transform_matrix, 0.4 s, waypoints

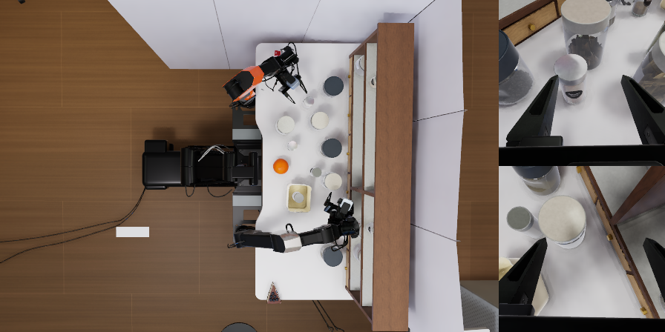R 412 -123 196, 31 64 -70, 91 -40 3, 92. L 236 313 122, 64 -67 -37, -73 -68 -2, 65. Camera 10 55 2001, 1 -3 -100, 100 2 1
right matrix: 0.261 0.915 0.308 0.412 0.650 -0.402 0.645 -0.123 0.714 0.032 -0.699 0.196; gripper: 0.092
left matrix: 0.240 -0.731 0.639 0.236 -0.287 -0.682 -0.672 0.313 0.927 -0.022 -0.373 0.122; gripper: 0.065

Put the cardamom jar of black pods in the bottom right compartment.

right matrix: 0.112 0.986 0.127 0.389 0.701 -0.169 0.693 -0.096 0.705 0.011 -0.709 0.155; gripper: 0.093
left matrix: 0.189 -0.698 0.690 0.239 -0.207 -0.715 -0.667 0.343 0.960 -0.017 -0.280 0.099; gripper: 0.066
